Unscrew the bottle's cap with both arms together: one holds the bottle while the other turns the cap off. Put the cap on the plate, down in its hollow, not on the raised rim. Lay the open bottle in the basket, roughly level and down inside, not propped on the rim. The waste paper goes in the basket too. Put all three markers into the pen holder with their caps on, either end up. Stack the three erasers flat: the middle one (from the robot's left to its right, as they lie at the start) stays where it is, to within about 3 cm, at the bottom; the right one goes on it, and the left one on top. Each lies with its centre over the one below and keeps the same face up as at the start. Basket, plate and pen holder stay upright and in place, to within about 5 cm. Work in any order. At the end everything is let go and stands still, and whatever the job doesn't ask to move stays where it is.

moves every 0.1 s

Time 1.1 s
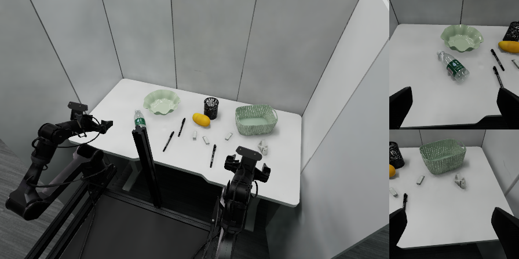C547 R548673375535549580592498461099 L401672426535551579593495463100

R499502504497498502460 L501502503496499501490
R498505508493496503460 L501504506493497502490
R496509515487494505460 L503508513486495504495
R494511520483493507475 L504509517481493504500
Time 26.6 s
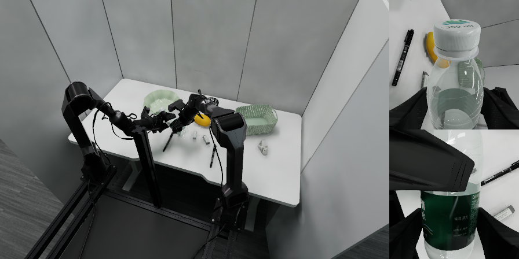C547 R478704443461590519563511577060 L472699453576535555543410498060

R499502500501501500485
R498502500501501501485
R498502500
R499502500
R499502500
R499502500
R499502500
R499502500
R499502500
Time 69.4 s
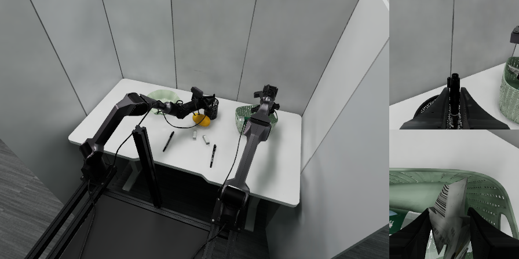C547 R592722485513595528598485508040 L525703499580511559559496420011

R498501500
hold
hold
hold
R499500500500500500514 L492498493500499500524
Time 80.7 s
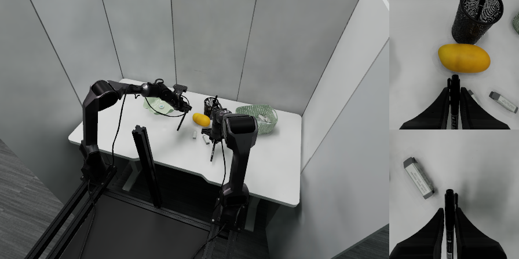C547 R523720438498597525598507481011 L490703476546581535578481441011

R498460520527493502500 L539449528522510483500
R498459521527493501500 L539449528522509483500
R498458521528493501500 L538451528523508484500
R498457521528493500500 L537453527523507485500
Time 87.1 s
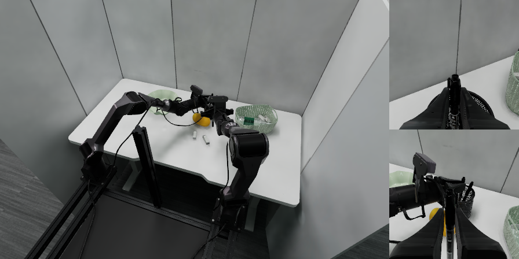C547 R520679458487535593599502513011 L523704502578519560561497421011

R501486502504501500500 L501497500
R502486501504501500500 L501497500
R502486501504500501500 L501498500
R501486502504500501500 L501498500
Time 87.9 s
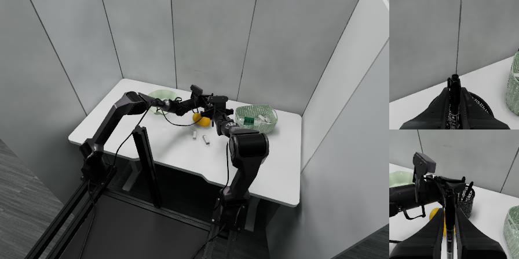C547 R520679458487535593599502513011 L523704502578518560561497421011

R502486501504501500500
R502486502504500501500
R501486502504500500500
R501486501504500501500
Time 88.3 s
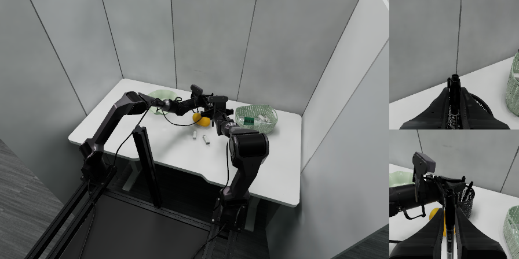C547 R520679458487535593599503513011 L523703502578518560561497421011

R501486501504500500500
R501486502504501500500
R501486502504501500500
R502486501504501500500
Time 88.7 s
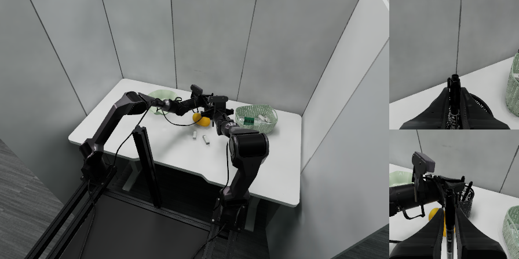C547 R520679458487535593599502513011 L523703502578518560561497421011

R502486501504500501500
R501486502504500501500
R501486501504500501500
R501486501504500500500
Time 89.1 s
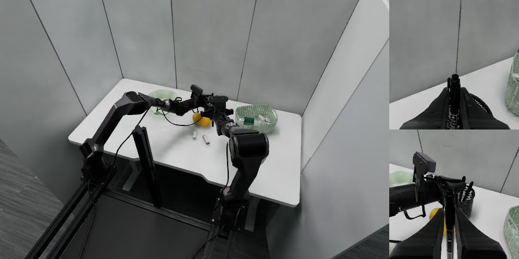C547 R520679457487535593599503513011 L523703502578518560561497421011

R501486501504501500500
R502486502504501500500 L490498493499500501515
R502486502504501500500 L481497485499500501515
R502486502504501500500 L470494480499500501510
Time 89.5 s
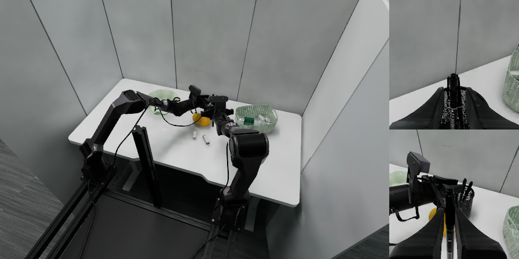C547 R520679458487535593599502513011 L519703499578519559561497421025

R502486502504500500500 L465492478499499502500
R502486501504500501500 L462492478498499502500
R501486501504500501500 L471494485
R500486508504501501500 L469495488498498503500
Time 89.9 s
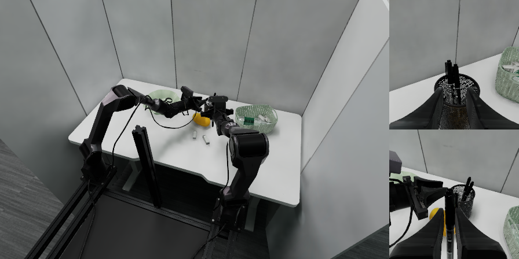C547 R519679458487535593599502513011 L510699491578522559561497421026

R500485515505501500500 L463495489496497505500
R500485521505501500500 L456495488495497507500
R501486518505501500500 L465498493496497506500
R500485525505501501500 L464500493495497506500
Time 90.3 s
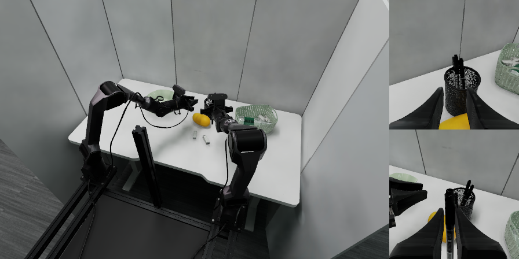C547 R519679462487535593599502513011 L499695487575527560563496423026

R499483533506501501500 L461501490495497507500
R499482541506501501500 L456500487494496507500
R500483532506501501500 L466501490496497506500
R499484531506501501500 L465501490496497505500
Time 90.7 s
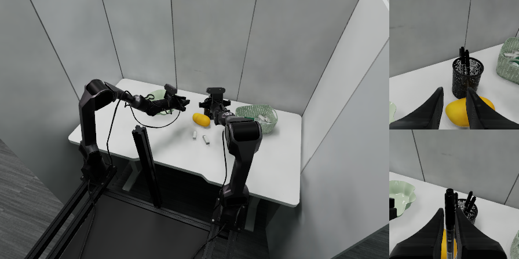C547 R518679473487533594599502513011 L488693483572532561565496424026

R500485535506501501500 L461501489496496506500
R499484540507501501500 L455500487495496506500
R500484531506501501500 L465502490496497505500
R501484531507501501500 L464502490496496505500
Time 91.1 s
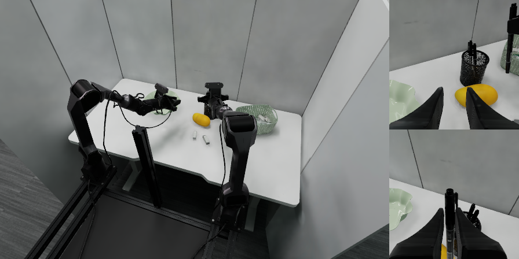C547 R516679484487530594599502513011 L477690479569536563568497427026

R501483535507501501500 L462501488496496504500
R501482540508502501500 L456500485496496505500
R502483531507501500500 L465503489497496504500
R502486529507501500500 L465503489497496504500
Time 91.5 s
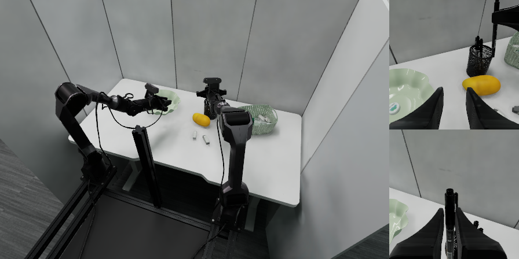C547 R515679494487527596599503513011 L466688476566539565571496430026

R502489530507501501500 L462502487498495503500
R502491534508502501500 L457500485498494503500
R503489526508502501500 L466502488498495503500
R504500515507502501500 L479505494497497503500
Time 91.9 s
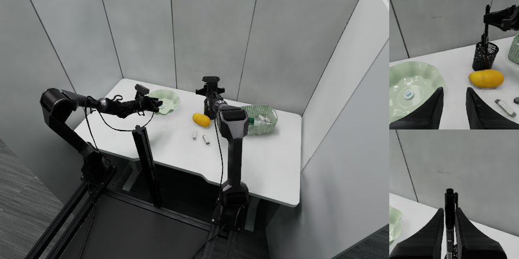C547 R514683504487524596599503512011 L455685471562539568574497433026

R505510507507501501500 L489508498497499503500
R505509504506501500500 L493509499498499503500
R505514502505501501500 L495508498
R505514502505501500500 L495508498
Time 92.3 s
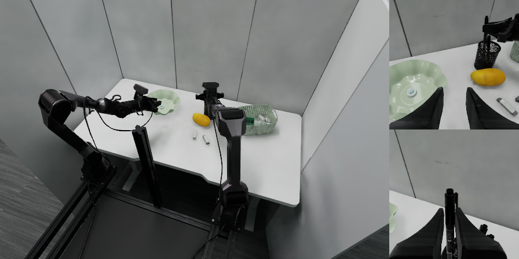C547 R514692504488523597599503512011 L454685471561540568575497434026

R505512502505501500500 L495508499
R505504502505501500500 L495508498
R505500502505501500500 L495508498
R505497502505501500500 L495507499
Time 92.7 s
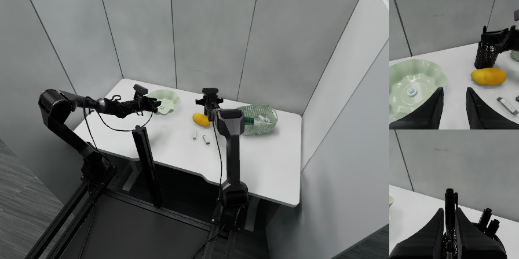C547 R514699504488523597599503512011 L454685471561540568575497434026

R505497502505501500500 L496507499
R505497502505501500500 L496507499
R505496502505501500500 L496507499
R505495502505501501500 L495507499
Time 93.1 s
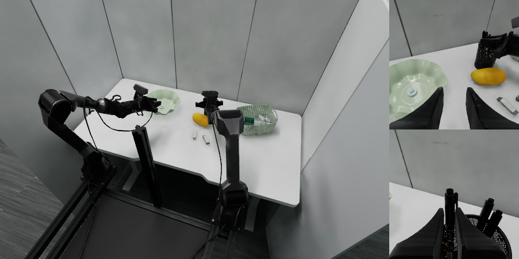C547 R514703504488523597599502512011 L454685471561540568575497434026

R505494503505501501500 L496507499
R505493503505501500500 L496506499
R505492503504501500500 L496505499
R505489503504501500500 L496505499
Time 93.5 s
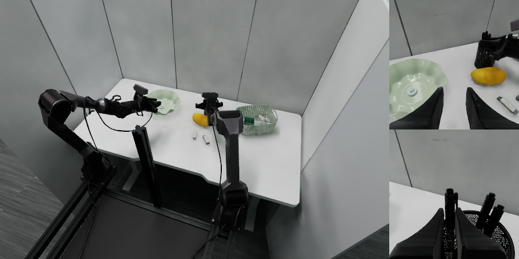C547 R514705504488522597599503512011 L454685471561541568575497434026

R505489502504501500500 L497505499
R505489502504501500500 L497506499
R505489502503501500500 L496506499
R505490502503501500500 L496506499
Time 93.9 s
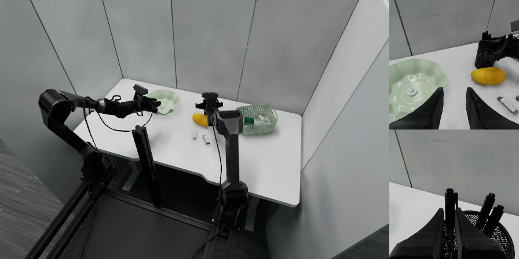C547 R514705504488521597599503512011 L454686471561541568575498434026

R505490502503501500500 L496506499
R505490502503501500500 L497505499
R505490502503501500500 L497505499
R505490502503501500500 L497505500
R504490502503501500500 L497505499
R503491502 L497505499
R501492501 L497505500
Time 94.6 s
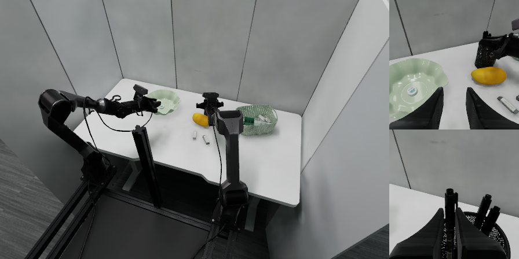C547 R515705504489520597599503511011 L454686471561541568575498434026

R501493501 L497505499
R501493501 L497505499
R501493501 L497505499
R501493501 L497505499
R501493501 L497505499
R501494501 L497505499
R500494501 L497504500
R500495501 L498503500
R500495501 L499502500
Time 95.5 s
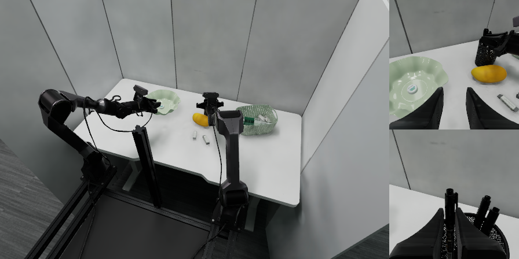C547 R515704504489520597599502511011 L453687471560542568575498434026

R500495501
R500495501
R500495501
R500496501
R500497501
R500498501
R500498501
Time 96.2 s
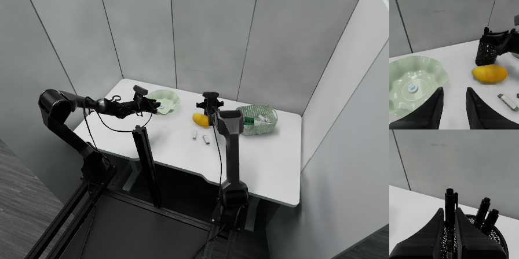C547 R515703504489519597599502511011 L453687471560542568575498434026

R501497489500500500529
R502495478500500500529
R500499465495499501517
R498504459489499502500
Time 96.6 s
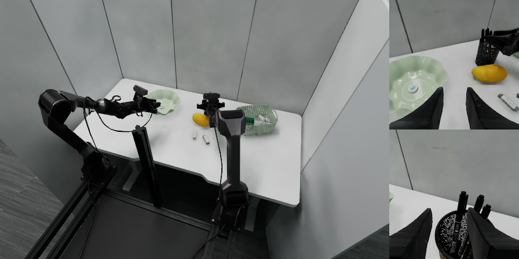C547 R516701497489520597599502511039 L453687471560542568575498434026

R497506464488499503500
R492512469483499504500
R489518472478499504500
R485522474474498504500
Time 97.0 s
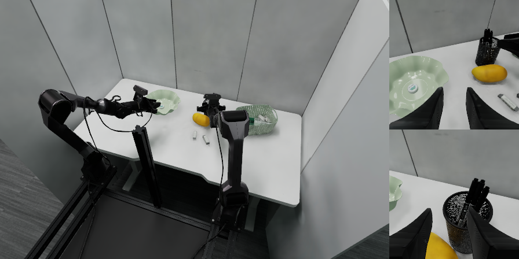C547 R515701488487535593599507511039 L453687471560542568575498434026

R484524475473499504500
R485524476472500504500
R484521477473500504500
R484519477473501503500
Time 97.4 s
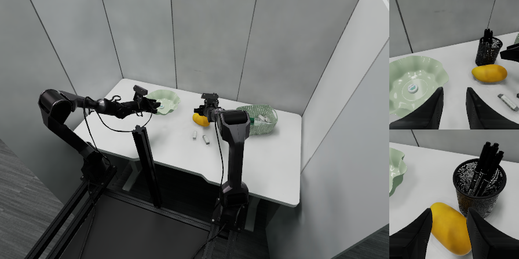C547 R511706481486559579599514508039 L453687471560542568575498434026

R484519476473500502500
R484519476473502501500
R486519475473502499500
R487519475473502498500
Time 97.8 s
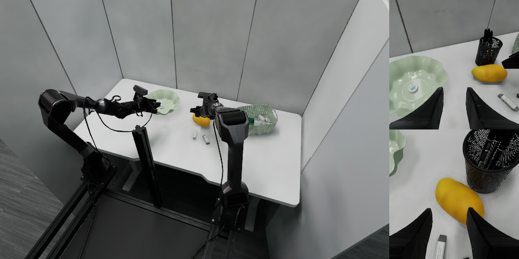C547 R507709475486578562599516502039 L453687471560542568575498434026

R487521475472502498500
R486524474471503498500
R486524473471503497500
R486524472472503496500
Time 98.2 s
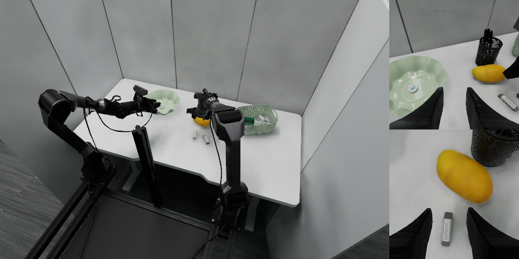C547 R503713470489592539599513496039 L453687471560542568575498434026

R487524472472504495500
R488529473472504494500
R489531475473504494500
R493526479480503495500
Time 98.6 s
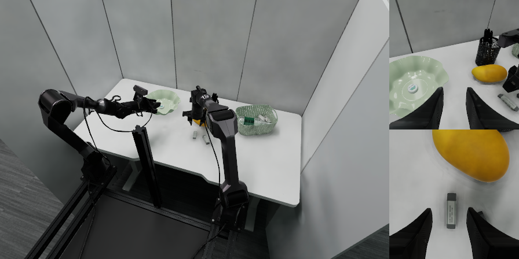C547 R499719464496599515599506490039 L453687471560542568575498434026

R496524483485502496500
R497522487490501497500
R498521490492501497500
R498520490493501498500
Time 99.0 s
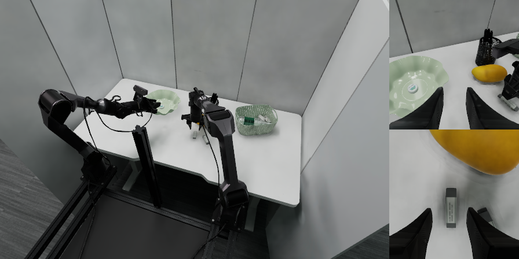C547 R499725463498600507599503489039 L453687471560542568575498434026

R498518491493501498500
R498516491493501498500
R498516491494501498500
R499516490494500498500
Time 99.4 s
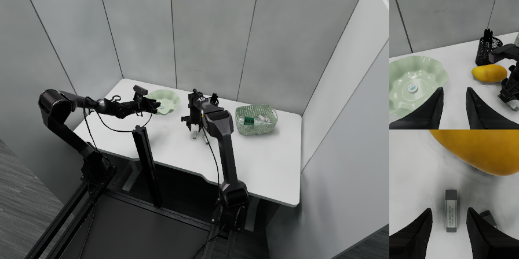C547 R498728462499600505599502488039 L453687471560542568575498434026

R499515491494500498500
R499512491494500498500
R499509492495501499500
R499507491496501499500
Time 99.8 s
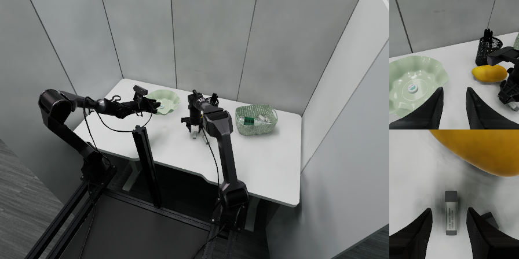C547 R498729462499600503599501488039 L453687471560542568575498434026

R499507491496500499500
R499507491496500499500
R499507491496500499500
R500507491496500498500
R500507491495500498500
R500507490495501499500
R499506491496500499500
R499507491496500499500
R500507491496500499500
R500507491496500499500
R500507491496501498500
R500507490495501498500
R500507490495501499500
R499507491496500499500
R499507491496500499500
R500507491496500499500
R500507491496500499500
R500507490496500498500
R500507490495501498500
R500507490495501499500
R499507491496500499500
R499507491496500499500
R500512490496500499495
R501517489496500498495
R501519488496500498493
R501519489496500499493
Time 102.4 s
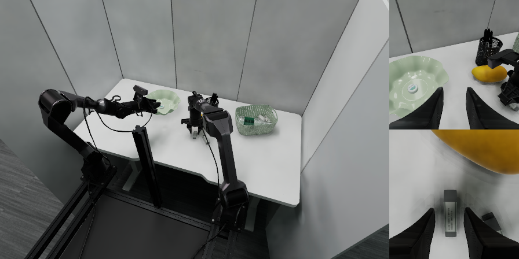C547 R498732461499600503599501488031 L453687471560542568575498434026

R500516490496500499493
R500514491496500499493
R501512491496500499493
R501511491496500499493
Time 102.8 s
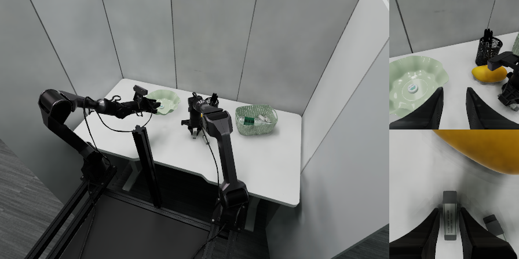C547 R498733461499600503599501488020 L453687471560542568575498434026

R501510491496500499493
R500510491496500498493
R500510491496500498493
R501509492496500499494
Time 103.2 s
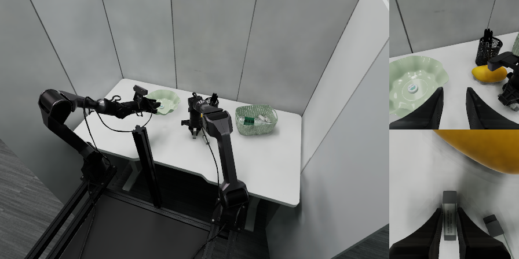C547 R498733461499600503599501488015 L453687471560542568575498434026

R500509492496500499495
R500509492496500499495
R501498492496500499507
R501487491496500499500
R507478489497495498500
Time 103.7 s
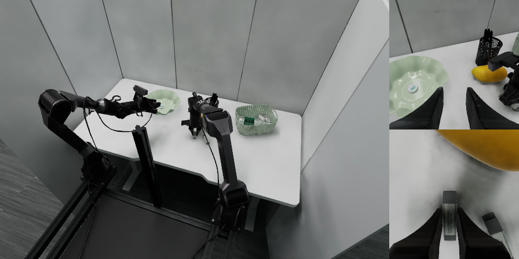C547 R499732460500600501599500489015 L453687471560542568575498434026

R513470487498489498500
R519476485498483499500
R523487482497479498500
R527496480497478498500
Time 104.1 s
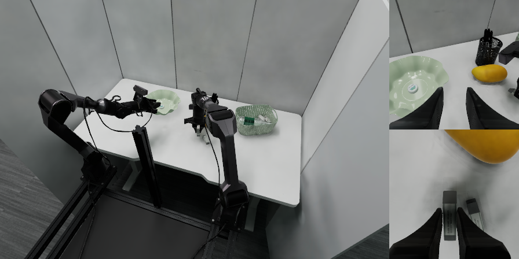C547 R504724456500600501600500508015 L453687471560542568575498434026

R526499481497479498500
R518500487498484499500
R514503491500487500500
R512506492500489500500
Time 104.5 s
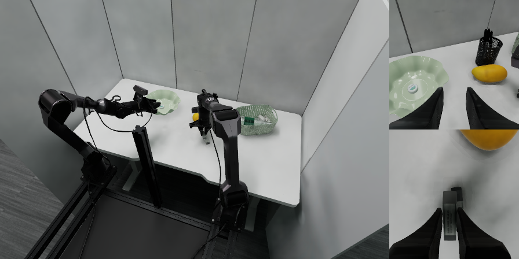C547 R510724452500600500597500526015 L453687471560542568575498434026

R512507492500491499500
R510506493499492499500
R506506495499495499500
R504507497
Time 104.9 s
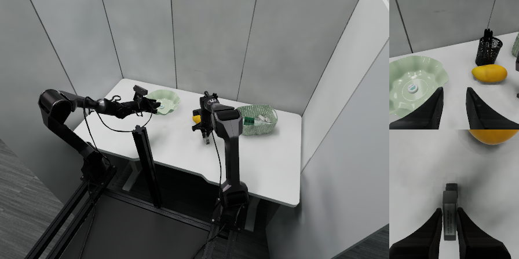C547 R512726451500600500594500534015 L453687471560542568575498434026

R503508497
R503510497
R503510496
R502508496
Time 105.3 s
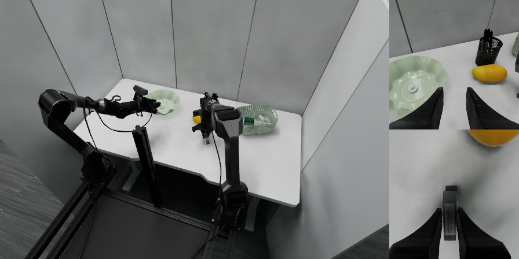C547 R512727451500600501594500534015 L453687471560542568575498434026

R502507496
R502506496
R503505496
R503505496
R502505496
R502505496
R502505496
R502505496
R502505496
R502504496
R502504496
R502504496
R502504496
R502504496
R502504496
R502504496
R502503497
R502503497
R502503497
R502503498
R502503497
R501503498
R502503498
R502503497
R501503498499500500535
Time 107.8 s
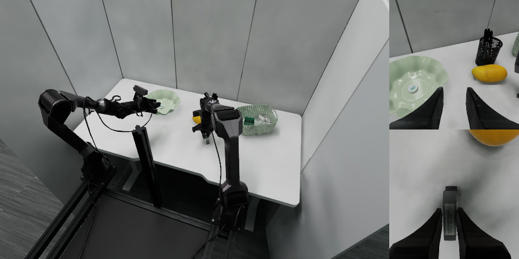C547 R512728451500600501594500534022 L453687471560542568575498434026

R502503498499500500535
R501501499500500500522
R500497502
R499496503
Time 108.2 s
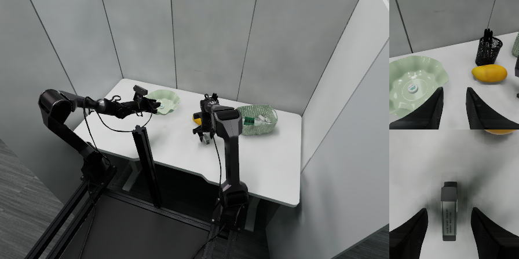C547 R513730449501600498594500534049 L453687471560542568575498434026

R499495503
R499495504
R499483503
R499472503
R500451497504500501500
R501434492507500502500
R502426485510500502500
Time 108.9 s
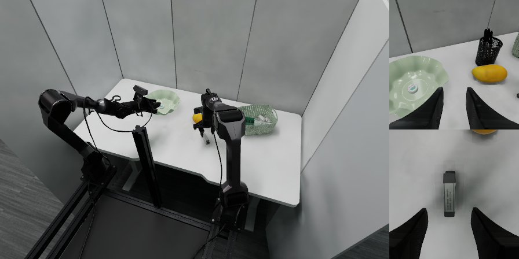C547 R514717448500600502594499534049 L453687471560542568575498434026

R502427479511500503500
R501452484508500502500
R499474492505500501500
R497489497
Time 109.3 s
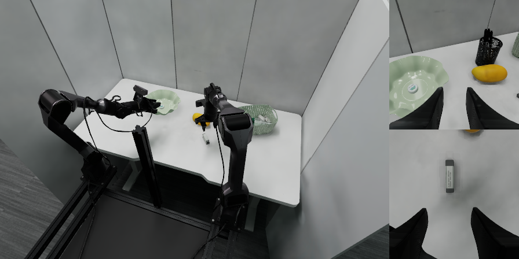C547 R515703443499600509594498533049 L453687471560542568575498434026

R498493499
R497492500
R497492501
R497492501
R497492501
R497491501
R497491502
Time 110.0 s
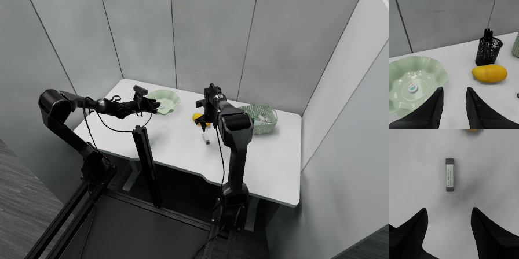C547 R515703443499600509594498533049 L453687471560542568575498434026

R498493502
R498494501
R498494501
R498494501
R498494501
R498494501
R498495501
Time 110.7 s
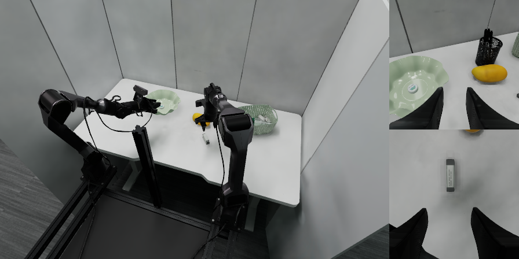C547 R515702443499600510594498534049 L453687471560542568575498434026

R498497501
R499498501
R499498501
R500498501
R499498501
R499498501
R499498501
R500498501
R500498501
R500498501
R500498501
R500498501
R499499502
R500499501
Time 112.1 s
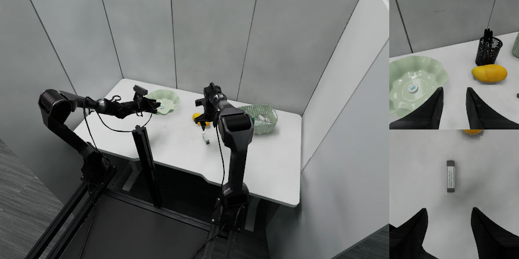C547 R514702443499599510594498534049 L453687471560542568575498434026

hold
hold
hold
hold
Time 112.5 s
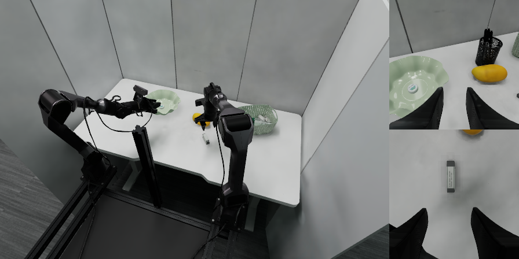C547 R514702443499599511594498534049 L453687471560542568575498434026

done
